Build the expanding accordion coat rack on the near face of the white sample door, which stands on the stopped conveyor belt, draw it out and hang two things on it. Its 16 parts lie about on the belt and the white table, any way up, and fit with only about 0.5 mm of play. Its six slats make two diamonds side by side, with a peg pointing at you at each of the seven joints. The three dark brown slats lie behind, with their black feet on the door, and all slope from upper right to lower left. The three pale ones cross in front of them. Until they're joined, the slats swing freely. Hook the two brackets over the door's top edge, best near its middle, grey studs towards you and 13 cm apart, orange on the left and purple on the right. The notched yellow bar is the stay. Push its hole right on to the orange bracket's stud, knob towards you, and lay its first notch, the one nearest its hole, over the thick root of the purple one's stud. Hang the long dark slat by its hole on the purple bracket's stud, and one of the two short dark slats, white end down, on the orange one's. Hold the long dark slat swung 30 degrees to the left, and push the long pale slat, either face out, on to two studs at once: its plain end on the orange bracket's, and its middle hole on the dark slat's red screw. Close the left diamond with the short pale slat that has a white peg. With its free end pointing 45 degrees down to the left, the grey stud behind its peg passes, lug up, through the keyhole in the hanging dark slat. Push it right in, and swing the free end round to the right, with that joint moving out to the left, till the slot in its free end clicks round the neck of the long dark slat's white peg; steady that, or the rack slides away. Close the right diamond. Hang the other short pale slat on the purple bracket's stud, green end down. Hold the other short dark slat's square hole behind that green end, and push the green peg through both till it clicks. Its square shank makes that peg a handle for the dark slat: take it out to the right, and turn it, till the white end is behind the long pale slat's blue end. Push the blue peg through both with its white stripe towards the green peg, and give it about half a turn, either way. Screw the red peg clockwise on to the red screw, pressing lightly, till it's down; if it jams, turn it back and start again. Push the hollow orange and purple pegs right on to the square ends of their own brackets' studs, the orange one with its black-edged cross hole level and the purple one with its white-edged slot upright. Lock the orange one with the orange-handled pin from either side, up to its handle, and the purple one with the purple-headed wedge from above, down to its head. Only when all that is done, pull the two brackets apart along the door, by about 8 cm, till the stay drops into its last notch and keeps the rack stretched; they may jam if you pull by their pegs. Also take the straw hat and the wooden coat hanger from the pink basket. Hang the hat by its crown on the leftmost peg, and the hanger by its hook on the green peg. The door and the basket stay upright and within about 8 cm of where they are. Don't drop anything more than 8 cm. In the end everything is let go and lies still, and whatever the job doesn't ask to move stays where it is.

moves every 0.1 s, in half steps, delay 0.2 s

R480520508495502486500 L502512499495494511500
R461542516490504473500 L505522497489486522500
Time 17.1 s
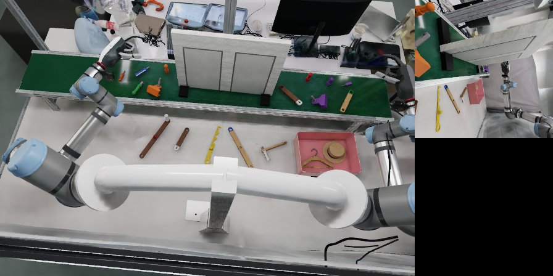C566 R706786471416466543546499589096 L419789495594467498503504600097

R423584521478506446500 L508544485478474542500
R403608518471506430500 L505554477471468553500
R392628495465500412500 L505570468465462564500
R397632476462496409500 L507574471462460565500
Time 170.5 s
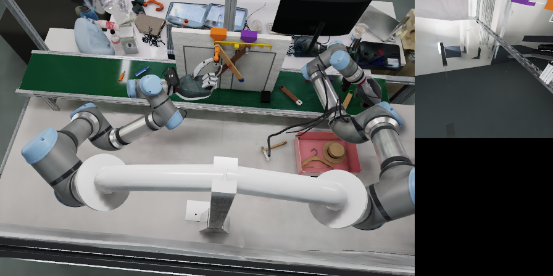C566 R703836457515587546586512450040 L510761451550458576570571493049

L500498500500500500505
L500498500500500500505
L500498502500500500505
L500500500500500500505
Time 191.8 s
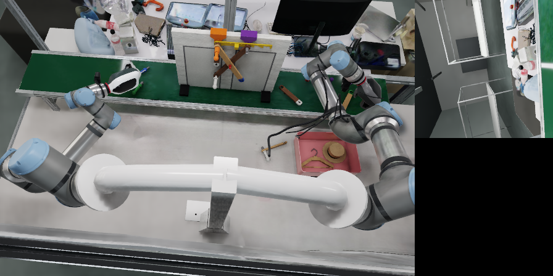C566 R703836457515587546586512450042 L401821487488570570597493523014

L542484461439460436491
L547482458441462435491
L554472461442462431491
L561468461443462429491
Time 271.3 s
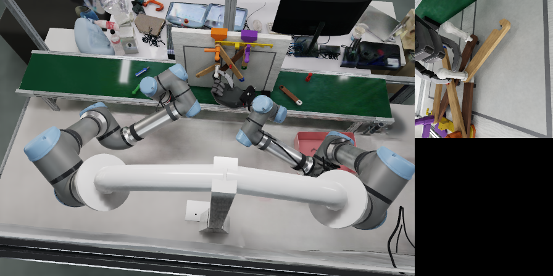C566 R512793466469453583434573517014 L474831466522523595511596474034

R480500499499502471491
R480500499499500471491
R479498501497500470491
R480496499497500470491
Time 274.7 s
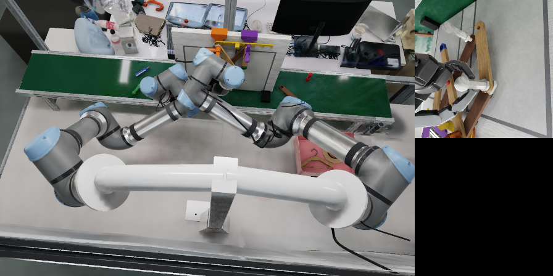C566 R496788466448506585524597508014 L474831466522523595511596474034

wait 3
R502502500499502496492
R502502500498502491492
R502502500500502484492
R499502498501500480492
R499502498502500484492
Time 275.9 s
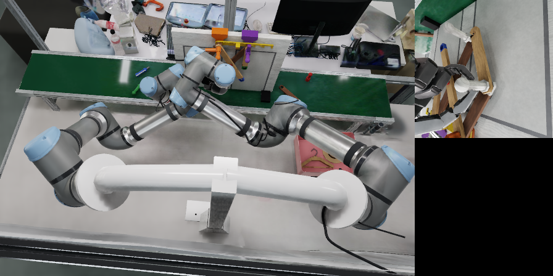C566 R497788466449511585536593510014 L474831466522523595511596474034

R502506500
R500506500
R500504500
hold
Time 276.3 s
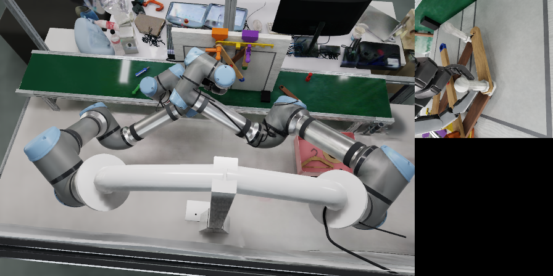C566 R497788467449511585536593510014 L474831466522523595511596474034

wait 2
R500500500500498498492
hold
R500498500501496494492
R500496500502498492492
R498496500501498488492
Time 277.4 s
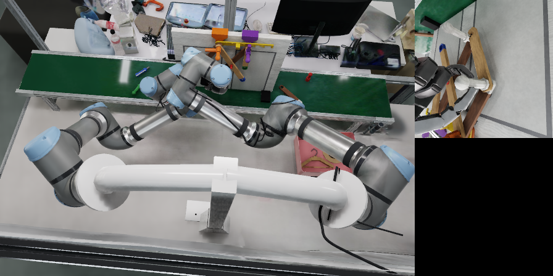C566 R497789467449516584544589510014 L474831466522523595511596474034

R498496500499500487492
R499496498498500489492
R497494497500500492492
R497494497
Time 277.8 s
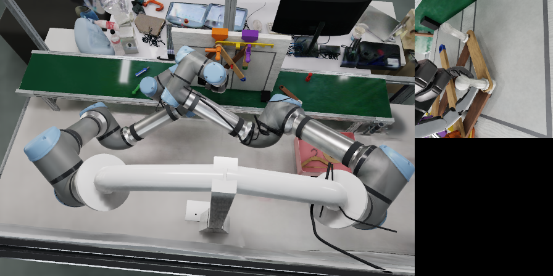C566 R497789467451520585552585510014 L474831466522523595511596474034

R497494497
R497496497
R497496497
R496496499
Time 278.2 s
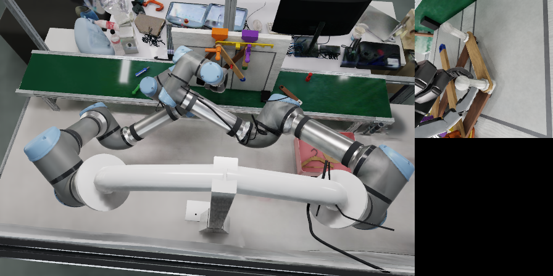C566 R497789467451521585553584510014 L474831466522523595511596474034

R498496500
hold
hold
hold
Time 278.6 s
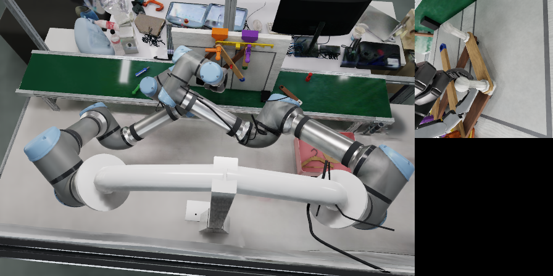C566 R496788466451521584553584510014 L474831466522523595511596474034

hold
R502500500500500500540
R502500500500500500540
R500500500500500500536
R502504500500500500516
R502504500500500500509
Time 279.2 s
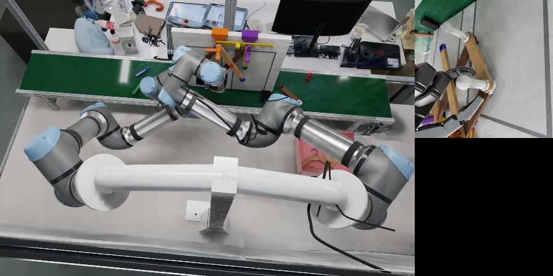C566 R496788466451521584553584510045 L474831466522523595511596474034

R500502500500500500505
hold
hold
R496496499
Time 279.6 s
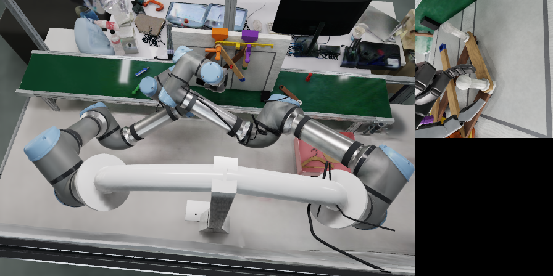C566 R497789467451522584553584510049 L474831466522523595511596474034

R496496499
hold
hold
hold
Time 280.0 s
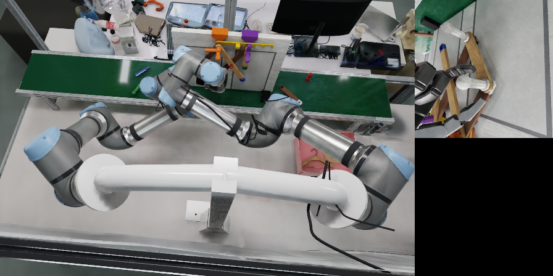C566 R497788467451521584553584510050 L474831466522523595511596474034

R500500498
R500502490
R500502482
R499504459
R500506440
R498506440
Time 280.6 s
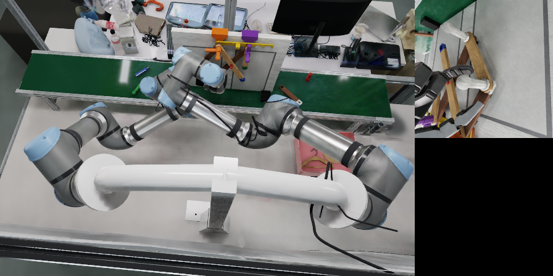C566 R496787463451521584553584510050 L474831466522523595511596474034

R501506453
R502506476
R503506488
R504506501
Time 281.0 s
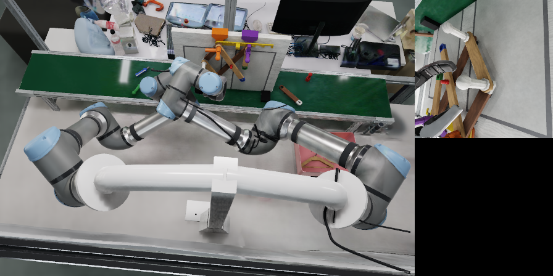C566 R495787454450521584553584510050 L474831466522523595511596474034

R504504501
R504504501
R504504501
hold
hold
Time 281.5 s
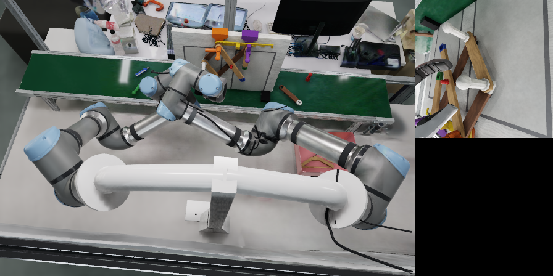C566 R495788454451521584553584510050 L474831466522523595511596474034

hold
hold
R521496490504494491500 L478504507505508514500
R542496479508486483500 L456508514512518529500
R591496464514476468500 L413518523517538557500
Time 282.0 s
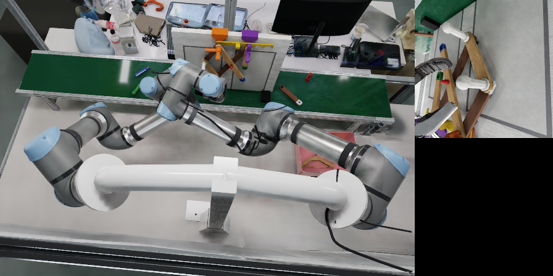C566 R496788454451521584554584510050 L474831466523523595510596474034

R624498455516470459500 L386526523517550576500
R650506457515470452500 L357526522514558588500
R652512464513472454500 L347520520514556590500
R652532474506476458500 L341512520514556590500
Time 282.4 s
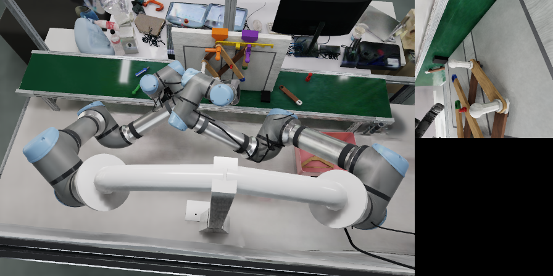C566 R516787447442526577568567528050 L456834469539526588464593488034

R651542478499478459500 L344510519514556591500
R645562493495484462500 L352516517509556593500
R641570502492488463500 L363524515507556592500
R635580521490490465500 L364536521505556592500
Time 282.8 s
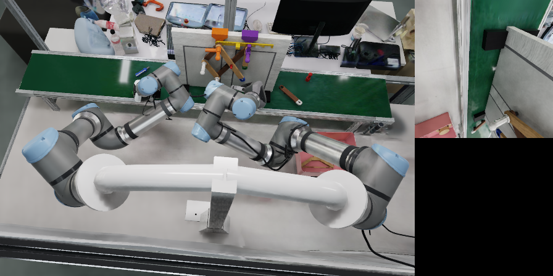C566 R543794443441541569579548539050 L428836473548544576420558516034

R630582531489490467500 L362542527504554589500
R629578547493490468500 L383540526504540571500
R627576552496488466500 L409532522502528552500
R627572565495484462500 L455518510502514525500
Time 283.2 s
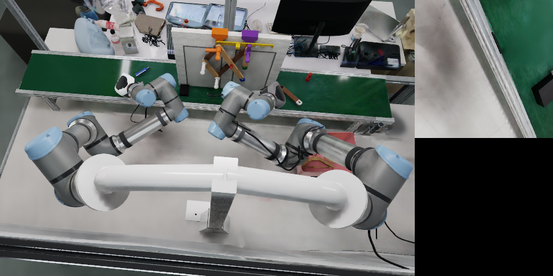C566 R567809447447557563585533542050 L403842478540567563412510546035

R624576568492480457500 L481510504500506510500
R617582572486476454500 L500504498
R610586573483472451500
R602594575475470451500
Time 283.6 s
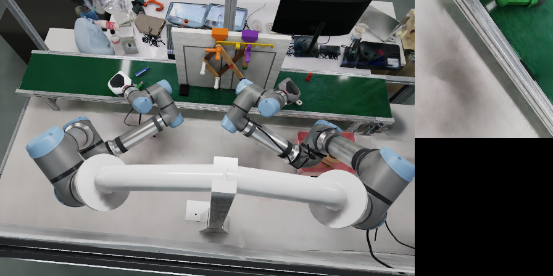C566 R589822459457572554585513551050 L398844479536571561414500551035

R598598574470470452500
R574582560473478465500
R553560545479482477500
R521526523490492491500
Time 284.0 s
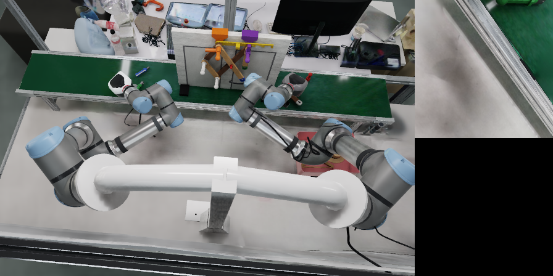C566 R607840472473590533576499564050 L398844479536571561414501551035

R508510510495496497500
R496498501
R496498501
R497498503
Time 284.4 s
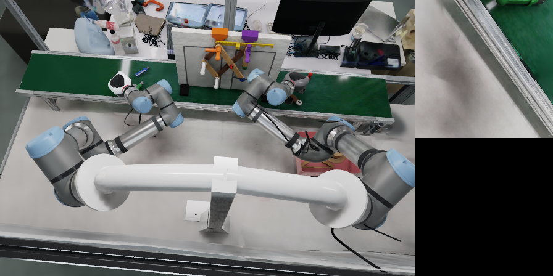C566 R610843474475593528574500567050 L398844479536571561414500551035

R497498503
hold
hold
hold
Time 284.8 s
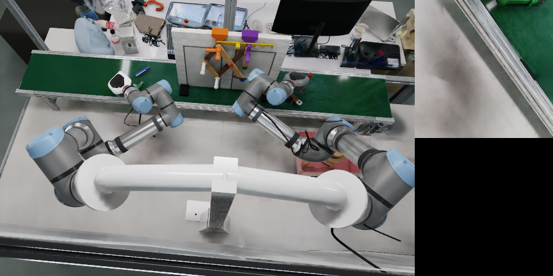C566 R610843475475593528574500567050 L398844479536571561414500551035

hold
R511502490 L510506492
R522504478 L520510484502502500500
R545508457500502500500 L529522480502504500500
R560512444 L531528481
R553524449 L523534489
R537534464 L513534497
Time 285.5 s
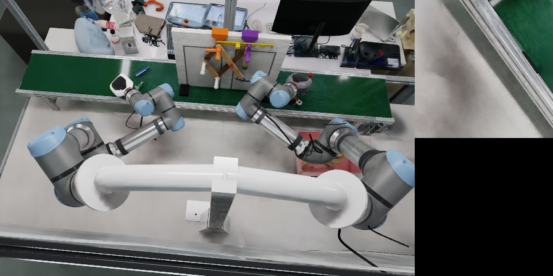C566 R616844469475592529575500567050 L401847477537570561414500552035

R516538483 L505528503
R508532494 L504522501
R500520498 L504512499
R502510499 L504506499
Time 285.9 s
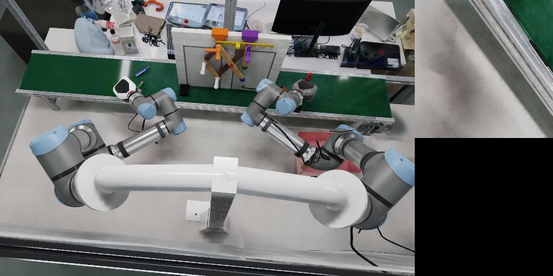C566 R621849465475592529575500567050 L403852477537570561414500552035

R501504496
R502504499 L504500499
R502504499 L504500499
R502504499 L504500499
L504500499
hold
R500502498500502500460 L502500499500502498483
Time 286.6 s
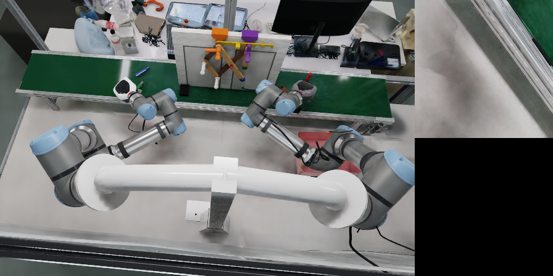C566 R621850465475592529575500567050 L403853477537570561415500552035

R500500498500502500460 L500500500500502498483
R500500500500502500472 L500504500500500498493
R498498500500500500482 L498506500
R496498501500500500482 L498506500
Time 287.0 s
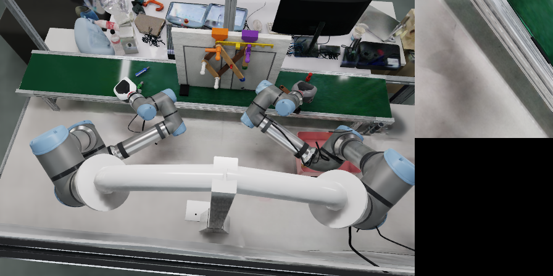C566 R621850464475593529575500566024 L403853477538570561415500553017

R498500500500500500482 L500506500
L500506500
L500504500
hold
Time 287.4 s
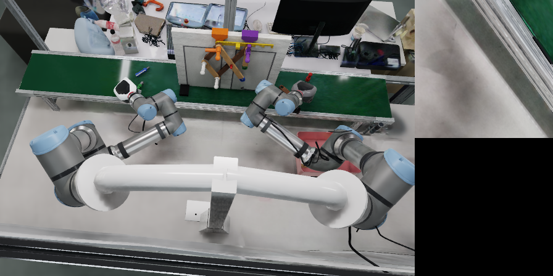C566 R621850465475593529575500566024 L403854477538570561415501552017

hold
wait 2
L498502500500500500482
L498502500500500500482
L500502500500500500491
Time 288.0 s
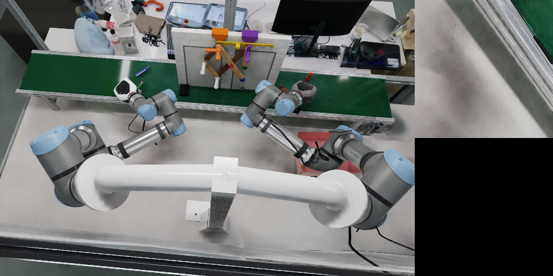C566 R621850464475593529575500566024 L403854477538569561415501552014

L500500500500500502491
L500500500500500502491
hold
hold
hold
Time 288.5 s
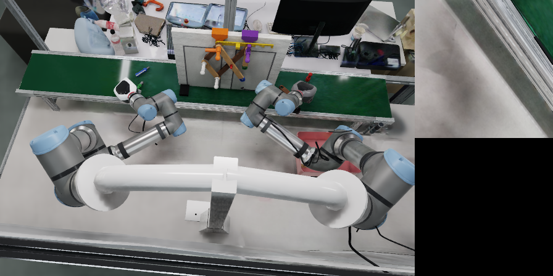C566 R621850464475593529575500566025 L403854477537570561415500552014

hold
R500490500 L500492498
R500480500 L500482498
R500460502 L502462500
R497446503 L501444504
R497448503 L499446504
R498460501 L500458502
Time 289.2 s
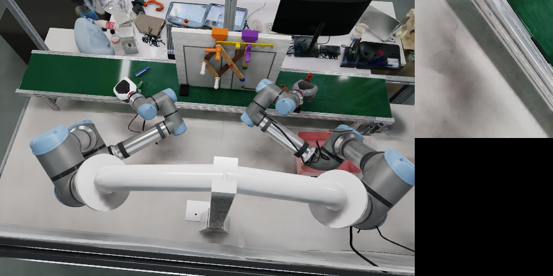C566 R621845464476593528575500566025 L403849476537570561415500552014

R498478501 L500478502
R498488501 L499486504
R497494503 L499494504
R497496503 L499494504
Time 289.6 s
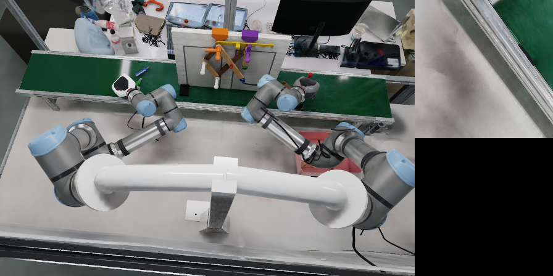C566 R621841464476593529575500566025 L403845476537570561415500552014

R498496501 L499496504
L499496504
L500496502
hold
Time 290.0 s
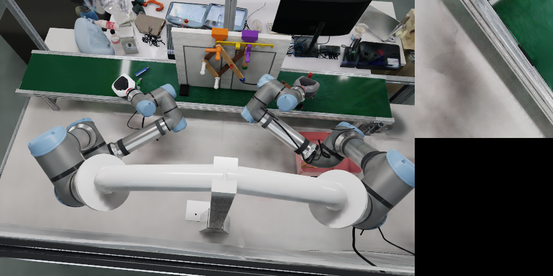C566 R621840464475593529575500566025 L403844477537570561415500552014

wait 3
R499488498502502500490 L506490499501500496491
R497478495504506499490 L513478497499500494491
R486462482519522498490 L553466486494500474491
R476458470530536497490 L586462477490498456491
R465464457542544495490 L625460468486498437491
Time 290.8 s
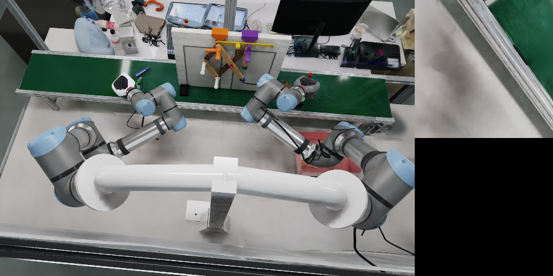C566 R621837463477592533578497562025 L406841476540569560415504552014

R463472454545542494490 L636462464483498430491
R462476452549536491490 L646458464483500424491
R463474454548530489490 L646456466481500424491
R464470459549522483490 L645450468479500421491
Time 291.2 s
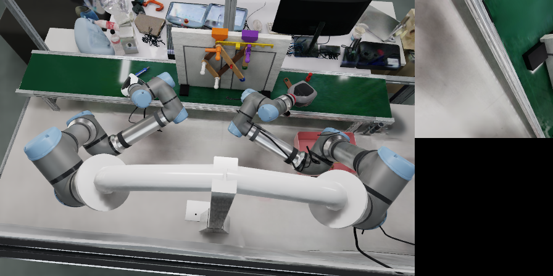C566 R614830455493579561591480536025 L429834470566552555425544549014

R466468461548516478490 L644446466479500421491
R460466468547508474490 L642442465478500417491
R457464473546502472490 L640442463476500416492
R450464484547494468490 L635444460474498418492
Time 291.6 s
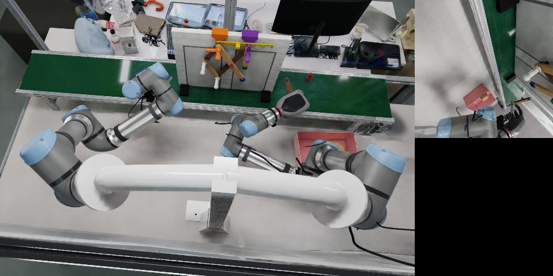C566 R608824449510557582591461516025 L456824464584520551456580541014

R449466490547490466490 L634446453473498422492
R442470503547482464490 L634452447472500426492
R438470512546478461490 L635458441470502427492
R431472523544472459490 L637462442469502429492
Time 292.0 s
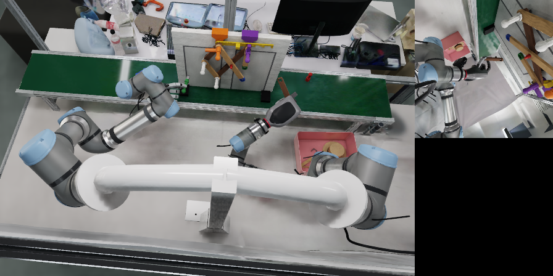C566 R599817447514527595580440505025 L480814456585485551502597526014

R427474530541470458490 L640464446469502431492
R426476536539464458490 L644466456470502433492
R427474538537462455490 L646466464470500433492
R443476542530464460490 L649466477473498430492
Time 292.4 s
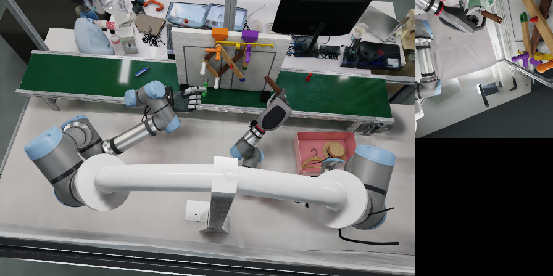C566 R586811452499499600561421500025 L505806447573459555544590508014

R455480545524470467490 L648468490476496429492
R479490555512482482490 L640462498477496431492
R493496564506492491490 L632452498479498433492
R503502556 L595460516484498453492
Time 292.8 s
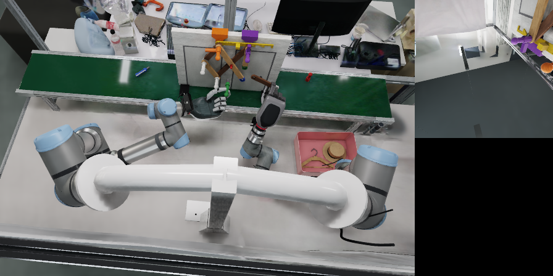C566 R577807460478485596543410496025 L531799445549441564578563497014

R502500544 L562474535489500469492
R501500521 L525490543494500488492
R502500511 L511496540
L501500521
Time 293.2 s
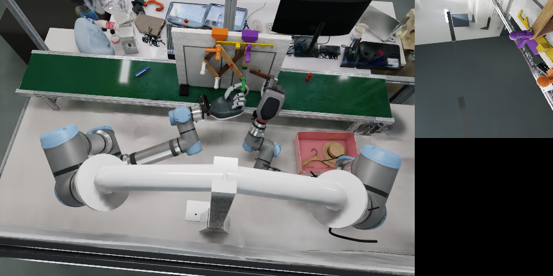C566 R578807469477485596542409496025 L545793450535437569590542493014

L502500509
hold
hold
R498500501 L500500500
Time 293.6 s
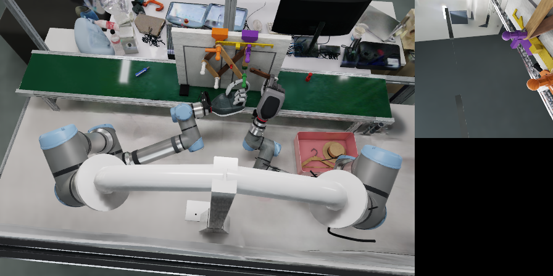C566 R578807469477485596542409496025 L545793452534437570591542493014

R495500503500502502490 L501500502
R490496508 L501500506
R487494511497504503490 L502502509
R483492510 L502502511
R483492510498504501490 L502502509
R480490506 L502500509
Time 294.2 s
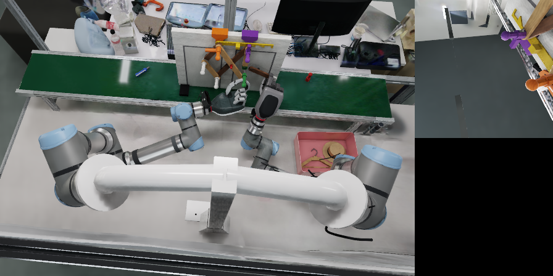C566 R575807471479487597543410497025 L545793453534437570591542493014

R481490504 L501502506
R481490502 L501500504
R479492501
R481492502502496500490
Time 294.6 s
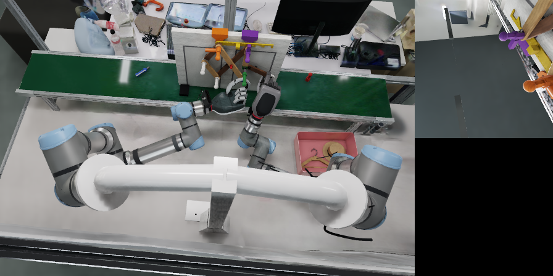C566 R572805471480487597543410496025 L545793455534437570591542493014

R481492502502494500490
R485492505504490501490
R486492505504490499490
R493494504504492499490
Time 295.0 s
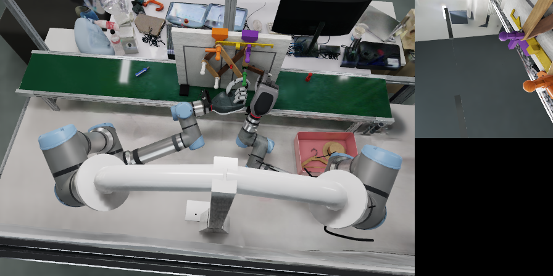C566 R569804472477486596544410497025 L545793455534437570591542493014

R493496503
hold
hold
hold
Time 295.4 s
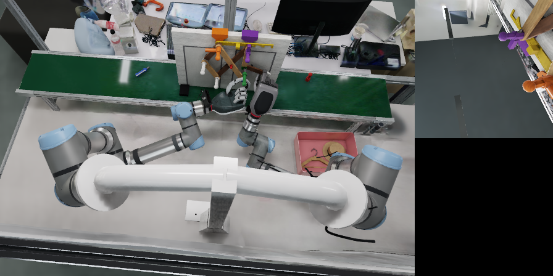C566 R568803473474484595543410497025 L545793455534437570591542493014

hold
L498502501
L497502503
L496502507
L495504511
L499502514
L501502513
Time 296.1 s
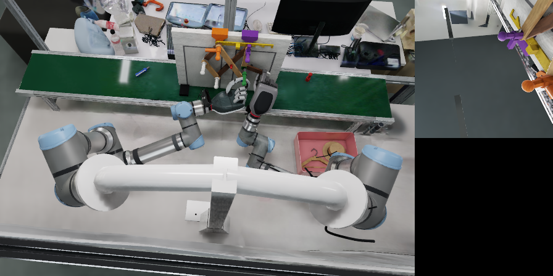C566 R567803473474484595543410497025 L545793456534437570591542493014

L506500512
L504502511
L503502513
L501502515
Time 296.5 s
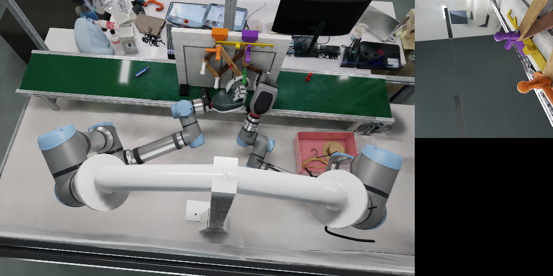C566 R567803473474484595543410497025 L545793458534437569591542493014

L501502513
L500502510
L501502506
hold
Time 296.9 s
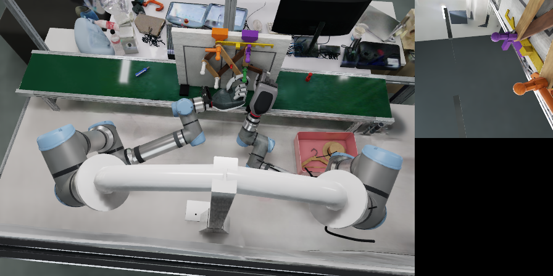C566 R568803473474484595543410497025 L546793460534437569591542493014

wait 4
L499502504
L498502508
L500502510
L500502510
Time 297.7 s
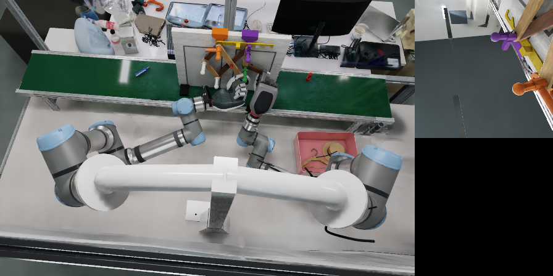C566 R568803473474484595543410497025 L546793461535437569591542493014

L500502508
L499502506
hold
hold
